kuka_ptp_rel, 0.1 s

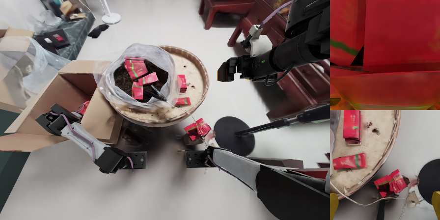R joints -12 78 97 -83 -7 -12, 279 -248 728, 45 2 -89, 3 -100 -1, 94. L joints 56 173 109 -34 5 -45, 240 543 149, 0 -17 -99, 98 20 -3, 55. Camera 33 12 990, 41 -2 -91, -2 -100 1

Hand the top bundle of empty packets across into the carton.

L: PTP_REL {A1 0.02, A2 -0.06, A3 -0.13, A4 0.09, A5 0.06, A6 0.06}
L: GRIP(45.8)
